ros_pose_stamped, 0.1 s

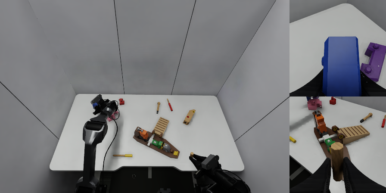R 133 -198 217, 71 55 -44, 61 -79 -1, 13. L 539 391 65, 43 66 -62, 84 -54 1, 30. Camera -101 59 970, 63 -2 -77, 0 -100 2
right_pose: {position: {x: 0.1334, y: -0.1975, z: 0.2173}, orientation: {x: -0.803, y: -0.273, z: -0.500, w: 0.174}}
right_gripper: {position: 0.0130}
left_pose: {position: {x: 0.5388, y: 0.3911, z: 0.0650}, orientation: {x: -0.787, y: -0.434, z: -0.386, w: 0.208}}
left_gripper: {position: 0.0301}

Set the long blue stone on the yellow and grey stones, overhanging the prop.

right_pose: {position: {x: 0.1335, y: -0.1976, z: 0.2175}, orientation: {x: -0.803, y: -0.273, z: -0.500, w: 0.174}}
right_gripper: {position: 0.0000}
left_pose: {position: {x: 0.5379, y: 0.3934, z: 0.0774}, orientation: {x: -0.783, y: -0.435, z: -0.390, w: 0.214}}
left_gripper: {position: 0.0000}
